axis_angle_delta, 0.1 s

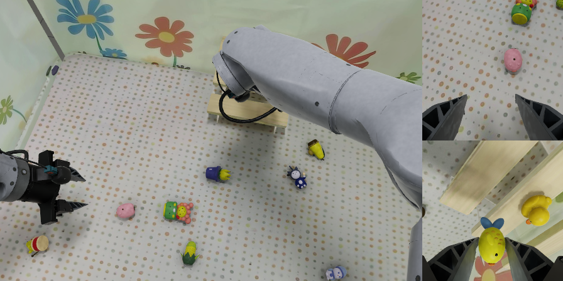R 586 -61 154, 46 -25 -85, 74 64 21, 26. L 284 310 95, 23 -39 -89, -92 -39 -6, 52. Camera 112 -3 819, 43 8 -90, 18 -98 0

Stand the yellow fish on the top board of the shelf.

right position: 3.6 -1.0 3.2; rotation: -0.74 -0.36 0.57 18.2; gripper: 0.7
left position: -4.6 4.0 -0.6; rotation: 0.79 0.49 -0.37 10.6; gripper: 5.3
